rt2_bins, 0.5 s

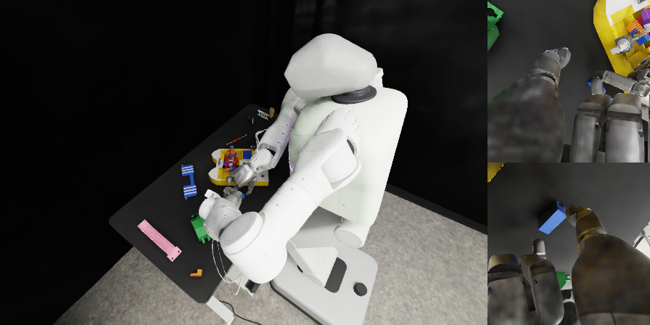R 320 141 36, 9 7 -99, -76 -64 -11, 47, tips -51 -69 199, -49 -128 200, -24 -79 96, -4 -83 91, 16 -88 80. L 344 247 110, 78 -39 -50, -51 -85 -14, 44, tips -48 68 199, -47 121 199, -25 76 100, -5 79 94, 14 83 85. Camera -22 656 935, 36 -57 -74, -84 -54 0

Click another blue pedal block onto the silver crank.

0 129 129 122 128 128 130 130 128 128 128 128 128 128 128 128 128 128 128 128 128 128 128 128 128 128 128 128 128 136 128 128 128 128 128 128 128 128 128 128 128 128 128 128 128
